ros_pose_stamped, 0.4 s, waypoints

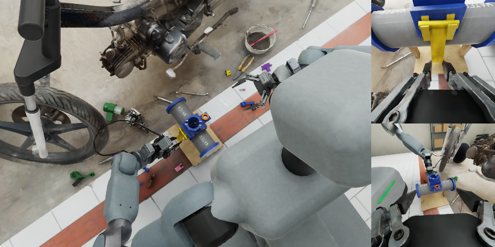R 258 -139 302, 15 92 -35, 99 -16 -1, 100. L 278 123 108, 3 -78 -63, -100 -4 0, 24. Camera 48 229 1376, 21 -13 -97, -53 -84 0
right_pose: {position: {x: 0.2579, y: -0.1385, z: 0.3021}, orientation: {x: -0.630, y: -0.529, z: -0.430, w: 0.373}}
right_gripper: {position: 0.1004}
left_pose: {position: {x: 0.2778, y: 0.1235, z: 0.1085}, orientation: {x: 0.651, y: -0.625, z: 0.311, w: 0.299}}
left_gripper: {position: 0.0238}

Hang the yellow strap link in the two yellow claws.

right_pose: {position: {x: 0.2577, y: -0.1385, z: 0.3021}, orientation: {x: -0.630, y: -0.527, z: -0.429, w: 0.375}}
right_gripper: {position: 0.1014}
left_pose: {position: {x: 0.2776, y: 0.1175, z: 0.1027}, orientation: {x: 0.635, y: -0.604, z: 0.347, w: 0.333}}
left_gripper: {position: 0.0000}
